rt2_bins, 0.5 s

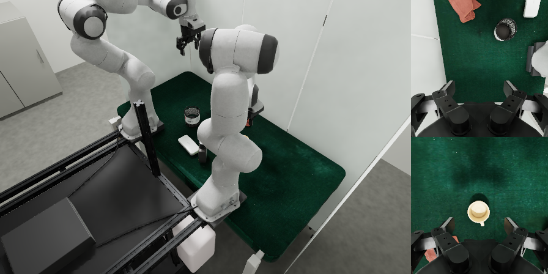R 312 -141 120, 0 -13 -99, -100 4 0, 85. L 333 297 358, 3 1 -100, -100 3 -3, 85. Camera -456 -681 1079, 45 49 -75, 74 -68 0

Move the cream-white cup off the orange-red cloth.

0 128 128 115 126 127 128 0 128 128 128 128 128 128 0
